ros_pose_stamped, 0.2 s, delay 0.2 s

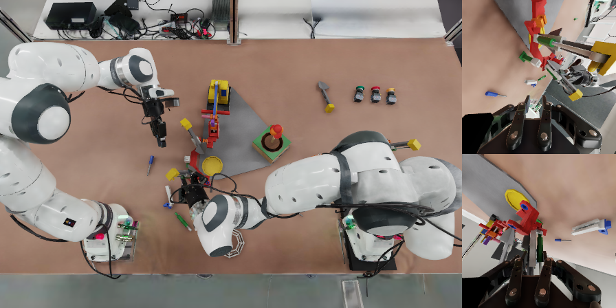R 158 198 147, 77 41 -48, -61 69 -38, 36. L 284 301 173, -81 -18 -56, -39 -55 74, 29. Camera -83 20 1058, 34 0 -94, 0 -100 0
right_pose: {position: {x: 0.1580, y: 0.1979, z: 0.1470}, orientation: {x: -0.391, y: 0.766, z: 0.010, w: 0.511}}
right_gripper: {position: 0.0363}
left_pose: {position: {x: 0.2842, y: 0.3012, z: 0.1733}, orientation: {x: 0.797, y: -0.379, z: -0.373, w: 0.288}}
left_gripper: {position: 0.0287}

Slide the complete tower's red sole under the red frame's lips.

right_pose: {position: {x: 0.1660, y: 0.1869, z: 0.1439}, orientation: {x: -0.389, y: 0.766, z: 0.010, w: 0.511}}
right_gripper: {position: 0.0000}
left_pose: {position: {x: 0.2844, y: 0.3010, z: 0.1732}, orientation: {x: 0.797, y: -0.378, z: -0.373, w: 0.289}}
left_gripper: {position: 0.0279}
